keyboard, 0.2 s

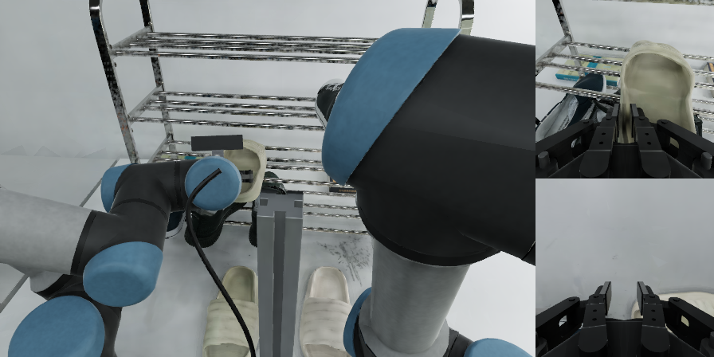R 417 509 551, -1 100 -1, -12 -1 -99, 30. L -99 437 643, -8 53 84, 100 1 9, 11. Camera 693, 0 57 82, 100 0 0

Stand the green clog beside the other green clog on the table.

L> s1 z23
